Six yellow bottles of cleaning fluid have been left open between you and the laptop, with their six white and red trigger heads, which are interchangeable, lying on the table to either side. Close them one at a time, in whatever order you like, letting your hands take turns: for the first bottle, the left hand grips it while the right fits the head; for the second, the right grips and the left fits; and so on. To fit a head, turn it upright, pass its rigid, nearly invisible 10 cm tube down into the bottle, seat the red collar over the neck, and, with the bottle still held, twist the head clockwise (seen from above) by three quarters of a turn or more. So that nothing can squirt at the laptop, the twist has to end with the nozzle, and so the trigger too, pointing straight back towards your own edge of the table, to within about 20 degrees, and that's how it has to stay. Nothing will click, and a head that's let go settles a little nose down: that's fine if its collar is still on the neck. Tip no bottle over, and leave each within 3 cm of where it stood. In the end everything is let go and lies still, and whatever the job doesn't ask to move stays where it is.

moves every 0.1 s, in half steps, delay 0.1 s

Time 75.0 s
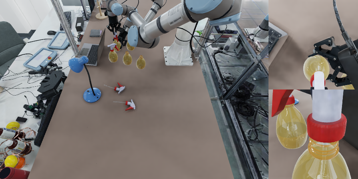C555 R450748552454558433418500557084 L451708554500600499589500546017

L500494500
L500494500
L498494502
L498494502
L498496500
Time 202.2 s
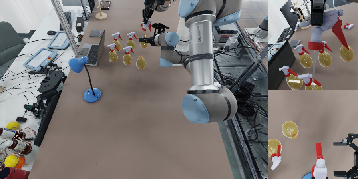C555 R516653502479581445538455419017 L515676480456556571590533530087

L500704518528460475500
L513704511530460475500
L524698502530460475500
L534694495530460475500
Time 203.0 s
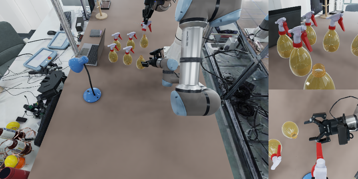C555 R516653502479581445538455419017 L518724482444549567578504563087

L510526499506494495500
L504512500
L502506502
hold
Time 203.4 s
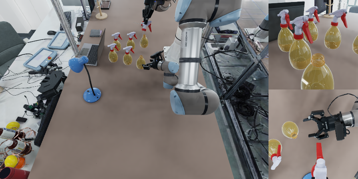C555 R516653502479581445538455419017 L520729481443549566576500565087

hold
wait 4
L487524515
L458574552
L424618589
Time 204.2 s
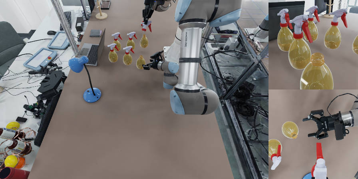C555 R516653502479581445538455419017 L519730482443549566575500566087

L410624598
L425596581
L447562555
L469532531
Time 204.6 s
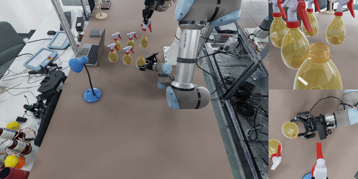C555 R516653502479581445538455419017 L511743493443549566575500566087

L483514514
L490506505
L494502501
hold
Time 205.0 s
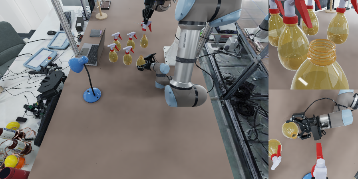C555 R516653502479581445538455419017 L508746495443549566575500566087

hold
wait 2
R495512494504502498490
R486542481515506493490
R475582462533512483490
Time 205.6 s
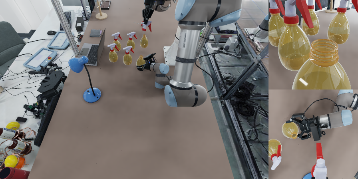C555 R516653502479581446537455419017 L508746495443549566575500566087

R465616449552520471490
R463636443567528464490
R467636449577534457490
R475618462577536459490
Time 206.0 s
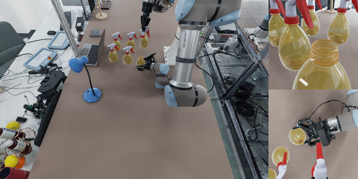C555 R512666496484592463527468409017 L508746495443548566575500566087

R486590475571534462490
R493558487556528471490
R495532494538518481490
R498516498523512488490
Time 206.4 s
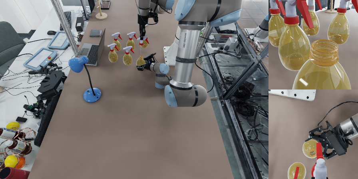C555 R510678492497600493511493401017 L508746495443548566575500566087

R498506500512506495490
R498502500506504497490
hold
hold
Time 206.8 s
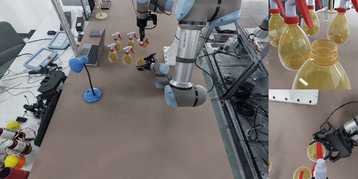C555 R510680492500600500507500400017 L508746495443549566575500566087

hold
hold
hold
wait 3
L500500502500500500473
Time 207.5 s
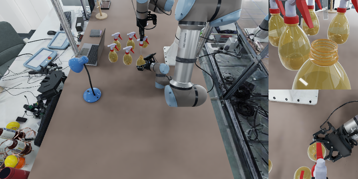C555 R510679492500600501507501400017 L508746495443549566575500566087

L500500500500500500473
L500500500500500500473
hold
L500500500500500500477
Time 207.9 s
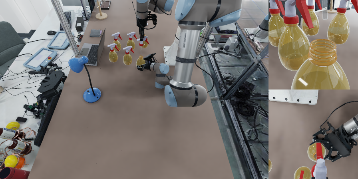C555 R510679492500600500507500400017 L508746495443548566575500566083

L500500500500500500477
L500500500500500500477
R498538498
R498616496
R500696500
R504718504
R507676505
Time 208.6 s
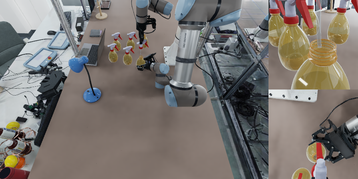C555 R509690492500600500507500400017 L508746495443548566575500566083

R507620505
R506568503
R504536502
R504518502
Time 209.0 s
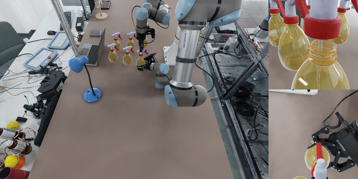C555 R510707492500600500507500400017 L508746495443548566575500566083

R502510502
R502506502
hold
hold
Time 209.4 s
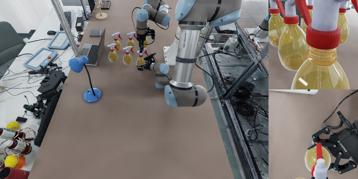C555 R510708492500600500507500400017 L508746495443548566575500566083

hold
hold
hold
R500498498
R502498498
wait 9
R500502502
R500504504
R500506504
R500508502
R500510504
R500512504
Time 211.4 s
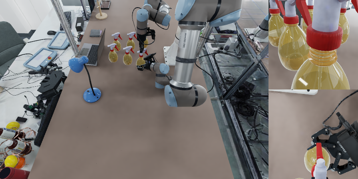C555 R510708492500600500507500400017 L508746495443548566575500566083

R500512504
R500512504
R500512502
R498514502
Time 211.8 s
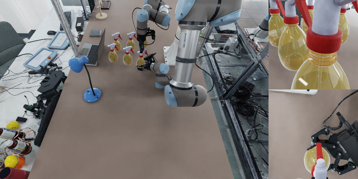C555 R511709492500600500507500400017 L508746495443548566575500566083

R498512502
R498512502
R500510502
R500510502
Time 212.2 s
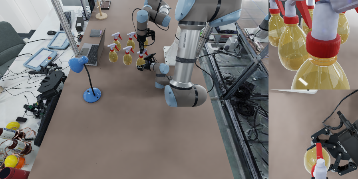C555 R510710492500600500507500400018 L508746495443548566575500566083

R500508502500546500490
R500506502500590500490
R500504502500634500490
R502504502500662500490
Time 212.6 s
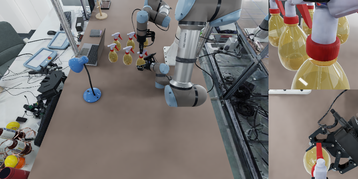C555 R510711492500600500491500400017 L508746495443548566575500566083

R502502502500676500490
R502502502500684500490
R500502502500690500490
R500502502500694500490
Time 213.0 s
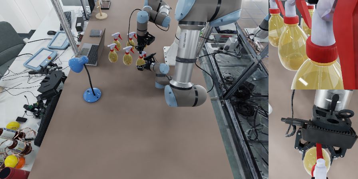C555 R511711492500600500431500428017 L508746495443548566575500566083

R500502502500700500490
R500502502500704500490
R500502502500708500490
R500502502500714500490
